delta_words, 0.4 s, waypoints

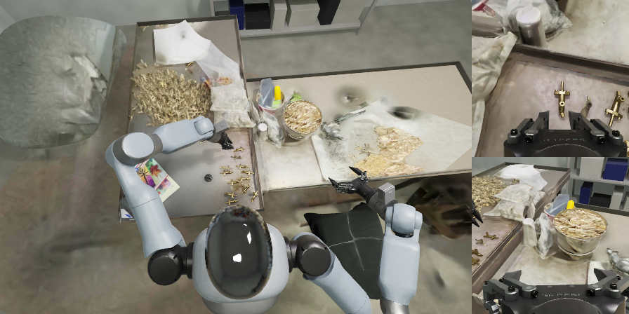R 424 959 311, -37 58 73, 89 -1 46, 103. L -34 1145 523, 40 91 14, 31 1 -95, 29. Camera 1219, -1 93 37, 100 1 0

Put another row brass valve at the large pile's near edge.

L right 9 down 6 near 3 cw 3 open 1
